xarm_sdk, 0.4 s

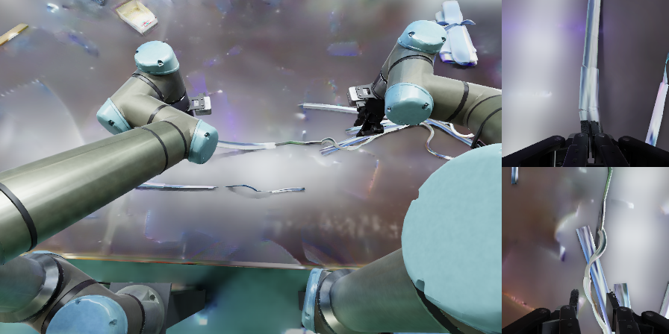R 506 -319 119, 0 0 -100, 100 7 0, 32. L 477 196 94, 0 0 -100, -98 -17 0, 4. Camera 81 7 765, 42 0 -91, 1 -100 0
right.set_servo_cartesian([506.0, -318.6, 118.8, 179.8, -0.2, 94.2])
right.set_gripper_position(315)
left.set_servo_cartesian([477.4, 196.2, 94.3, 179.9, 0.1, -80.0])
left.set_gripper_position(42)

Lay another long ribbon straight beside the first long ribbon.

right.set_servo_cartesian([521.1, -261.8, 115.3, 179.8, -0.2, 94.8])
right.set_gripper_position(313)
left.set_servo_cartesian([471.9, 332.3, 75.1, 180.0, 0.1, -82.3])
left.set_gripper_position(0)
